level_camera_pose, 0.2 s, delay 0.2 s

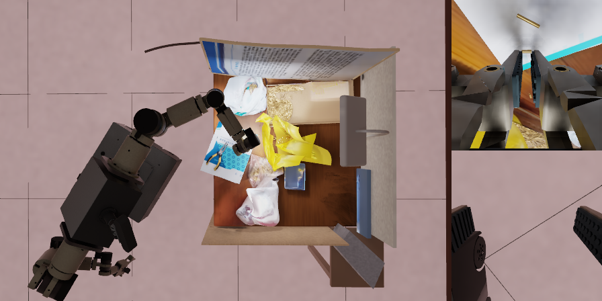R -667 2251 -705, 18 97 -15, -54 -3 -84, 76. L 71 1956 79, 23 94 23, -72 0 70, 7. Base. Head 47 62. Camera 1989, -3 100 0, 100 3 0
R333999074518597485446497416076 L518989270523594523428500570007 B500500500 E500500

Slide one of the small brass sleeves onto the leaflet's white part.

L515991271523594523428501570007
